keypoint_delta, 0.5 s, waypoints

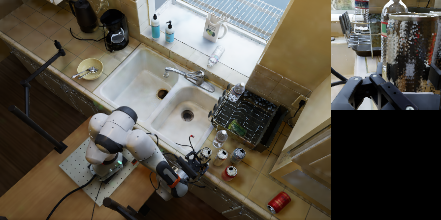R 229 1338 395, 74 9 67, 67 0 -74, 69. Camera 1417, 0 89 46, 100 0 0

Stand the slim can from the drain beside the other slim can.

R472496474494500505504500494
